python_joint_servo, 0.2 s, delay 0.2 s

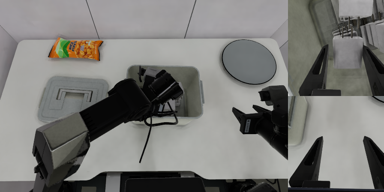R joints 25 70 -57 33 -13 14, 244 -267 176, 71 7 -70, 10 -99 0, 60. L joints -55 123 -116 63 15 -35, 287 16 110, 40 -11 -91, -28 -96 -1, 50. Camera 77 27 673, 38 0 -92, 0 -100 0
right.servo_j([0.440, 1.229, -0.997, 0.574, -0.234, 0.242])
right.gripper.move(0.060)
left.servo_j([-0.966, 2.143, -2.030, 1.108, 0.268, -0.618])
left.gripper.move(0.050)

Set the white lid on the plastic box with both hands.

right.servo_j([0.513, 1.243, -1.015, 0.604, -0.156, 0.220])
right.gripper.move(0.061)
left.servo_j([-0.962, 2.100, -2.087, 1.162, 0.262, -0.625])
